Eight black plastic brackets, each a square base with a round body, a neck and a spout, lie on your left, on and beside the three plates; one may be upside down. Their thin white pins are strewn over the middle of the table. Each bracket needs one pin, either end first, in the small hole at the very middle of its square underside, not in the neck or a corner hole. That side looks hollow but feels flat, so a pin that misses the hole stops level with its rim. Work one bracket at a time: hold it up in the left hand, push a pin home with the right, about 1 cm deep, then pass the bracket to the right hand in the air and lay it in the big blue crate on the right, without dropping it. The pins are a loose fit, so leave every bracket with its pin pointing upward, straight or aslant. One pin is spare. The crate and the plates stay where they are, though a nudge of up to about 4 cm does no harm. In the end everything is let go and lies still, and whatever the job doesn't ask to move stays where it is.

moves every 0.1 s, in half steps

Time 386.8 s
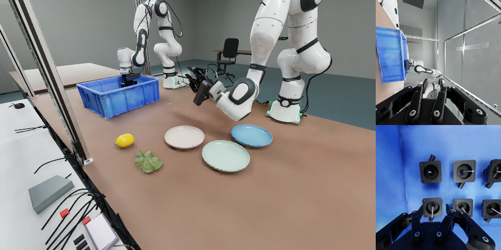C530 R379619586500600500438500422067e440462625 L501545461432458560532409472040e604475451

R506458503
R509438508
R512406510
R515380509
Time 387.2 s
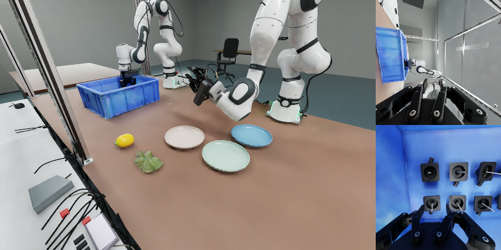C530 R378610585499600501438500422067e442459635 L501545461432458560532409472040e604475451

R517358509
R517348507495500495500
R513342508
R504342511
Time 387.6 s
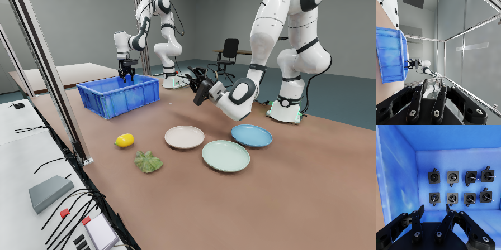C530 R381589584501600499438500422067e445456659 L501545461432458560532409472040e604475451

R497346514
R494350513
R492368513506500503500
R491382515507500505500
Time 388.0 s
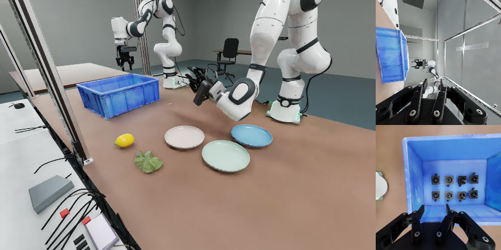C530 R382568584503600496438499421067e449458675 L501545461432458560532409472040e604475451

R489406514507502505500
R487422514509502506500
R487444516509502506500
R487460516509502506500
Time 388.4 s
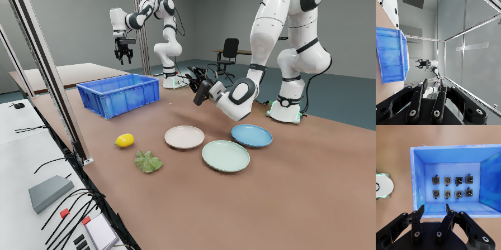C530 R382557584503600496438499421067e450459679 L501545461432458560532409472040e604475451

R487476516507502505500
R487486516507502505500
R489490516507500503500
R489492516509500504500
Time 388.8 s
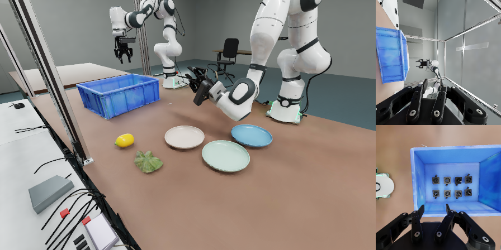C530 R381555584503600496438498421067e451459680 L501545461432458560532409472040e604475451

R489492514507500503500
R489492514507500505500
R490492510507500505500
R493494507506502503500
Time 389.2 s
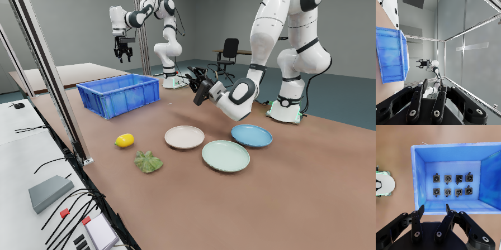C530 R380554586501600499438499421067e451459680 L501545461432458560532409472040e604475451

R497498504
hold
R498504500
R498504500
R498504500
R498504500
R498504500
R498504500
hold
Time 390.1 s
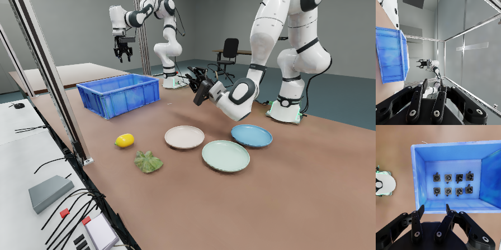C530 R380554586501600500438500422067e451459680 L501545461432458560532409472040e604475451

hold
hold
hold
hold
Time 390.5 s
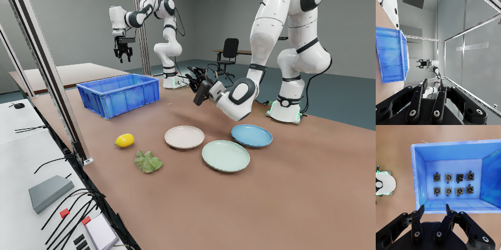C530 R380555587501600500438501422067e451458679 L501545461432458560532409472040e604475451

hold
hold
hold
hold
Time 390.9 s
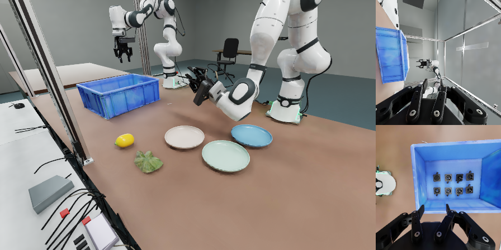C530 R380554586501600500438500422067e451458679 L501545461432458560532409472040e604475451

hold
hold
hold
hold
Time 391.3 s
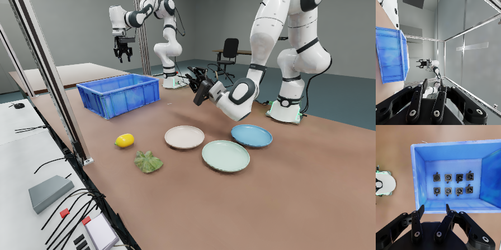C530 R380554586501600500438500422067e451458679 L501545461432458560532409472040e604475451

hold
hold
hold
